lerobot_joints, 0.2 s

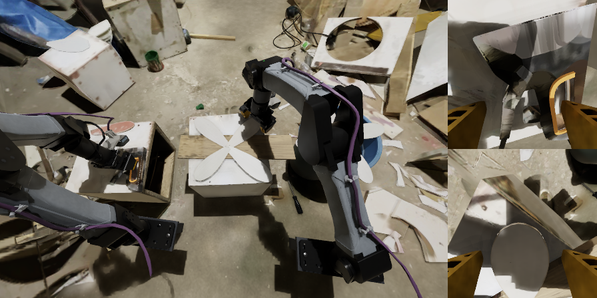R joints 28 151 129 -71 -3 68, 431 -46 22, -6 2 -100, -65 -76 2, 81. L joints 42 109 54 -44 7 44, 206 440 14, -2 -19 -98, -2 -98 19, 78. Camera 59 0 600, 39 11 -92, 12 -99 -6
{"right_j1.pos": 27.7, "right_j2.pos": 150.6, "right_j3.pos": 129.2, "right_j4.pos": -70.9, "right_j5.pos": -2.6, "right_j6.pos": 68.1, "right_grip.pos": 87, "left_j1.pos": 42.5, "left_j2.pos": 109.0, "left_j3.pos": 54.0, "left_j4.pos": -43.6, "left_j5.pos": 7.1, "left_j6.pos": 44.2, "left_grip.pos": 84}

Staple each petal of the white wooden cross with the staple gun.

{"right_j1.pos": 27.7, "right_j2.pos": 150.8, "right_j3.pos": 128.3, "right_j4.pos": -69.3, "right_j5.pos": -2.8, "right_j6.pos": 68.0, "right_grip.pos": 86, "left_j1.pos": 41.7, "left_j2.pos": 109.4, "left_j3.pos": 53.5, "left_j4.pos": -41.1, "left_j5.pos": 6.7, "left_j6.pos": 43.2, "left_grip.pos": 83}
